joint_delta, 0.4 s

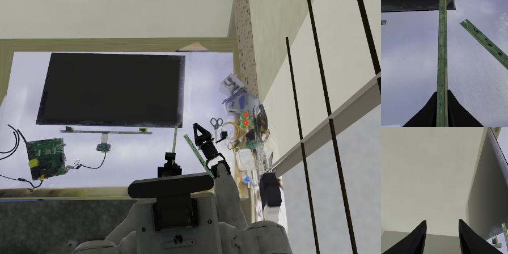R joints 23 0 5 109 -89 -19 10, 494 -89 151, 91 39 12, 9 8 -99, 39. L joints -14 26 -42 -120 40 36 -47, 371 31 41, 70 -13 -70, -19 -98 0, 12. Camera 44 -38 1406, 34 -2 -94, -10 -100 -1

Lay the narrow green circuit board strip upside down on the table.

R503496504513628474526501 L500500500500499500500494
